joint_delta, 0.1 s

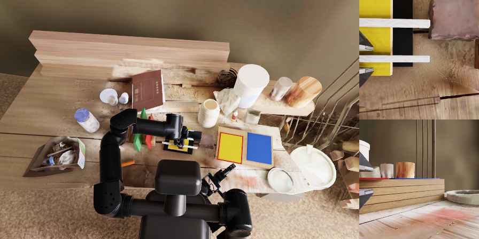R joints 20 -9 34 -108 -128 -84 41, 302 -318 61, 64 -77 -2, -1 1 -100, 25. L joints -88 16 -104 -98 55 65 -29, 406 -6 98, -1 -13 -99, -100 9 0, 25. Camera -81 -14 1292, 49 2 -87, 7 -100 1

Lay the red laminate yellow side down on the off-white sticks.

R483479487506492507484501 L500500500500500500500501
